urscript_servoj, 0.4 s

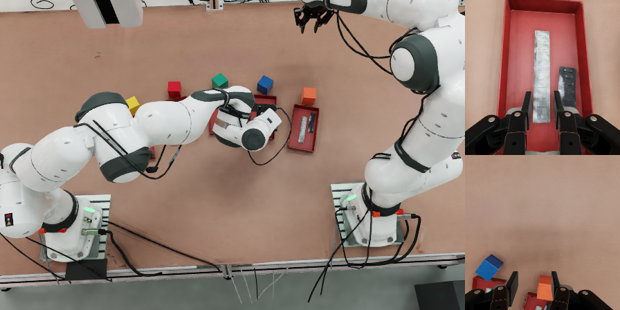R joints 9 14 8 -104 -3 118 18, 596 -348 250, -1 0 -100, -1 -100 0, 45. L joints -79 50 14 -91 48 154 -107, 337 -166 22, 57 -17 -80, -16 -98 10, 27. Camera -308 -25 1214, 40 -2 -92, -5 -100 0
servoj([0.1486, 0.2428, 0.1483, -1.8143, -0.0509, 2.0518, 0.3163]) # right
rq_move(125) # right
servoj([-1.3847, 0.8743, 0.2439, -1.5917, 0.8445, 2.6899, -1.8741]) # left
rq_move(175) # left

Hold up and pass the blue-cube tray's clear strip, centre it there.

rq_move(124) # right
servoj([-1.3662, 0.8214, 0.2189, -1.6164, 0.8269, 2.6646, -1.8336]) # left
rq_move(156) # left
